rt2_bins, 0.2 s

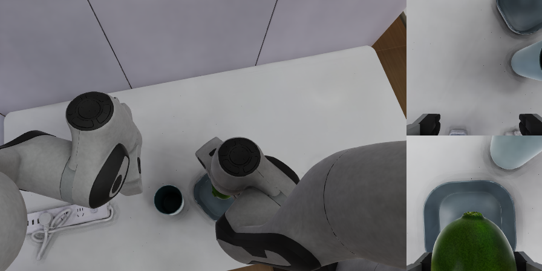R 286 -42 82, -1 0 -100, 89 46 -1, 59. L 389 169 150, 0 0 -100, -100 0 0, 74. Camera 187 39 835, 30 -6 -95, -21 -98 0

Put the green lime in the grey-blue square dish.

0 123 133 120 128 127 133 194 128 128 128 128 128 128 7
